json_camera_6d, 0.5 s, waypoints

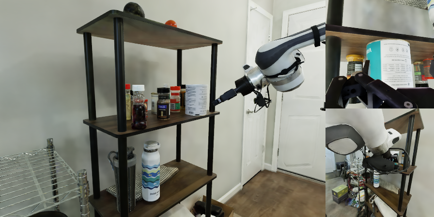R 237 -24 825, -74 50 46, -47 12 -88, 88. Camera 514, 0 -99 -16
{"arm": {"position": [0.237, -0.024, 0.825], "rotation": [0.489, 0.860, -0.143, -0.466, 0.119, -0.877], "gripper": 0.088}}

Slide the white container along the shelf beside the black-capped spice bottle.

{"arm": {"position": [0.189, -0.007, 0.860], "rotation": [0.519, 0.844, -0.138, -0.458, 0.138, -0.878], "gripper": 0.088}}
